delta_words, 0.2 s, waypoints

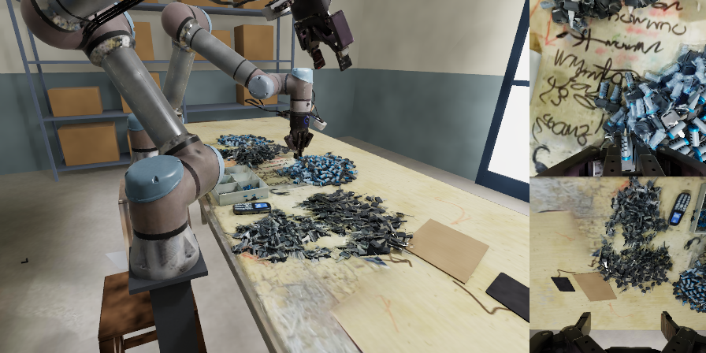R 142 22 670, 44 88 18, -37 0 93, 87. L 131 360 1134, 0 100 0, 81 0 59, 13. Camera 447, 0 37 93, 100 0 0

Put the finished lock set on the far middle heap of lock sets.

L right 50 up 3 away 91 cw 3 close 12
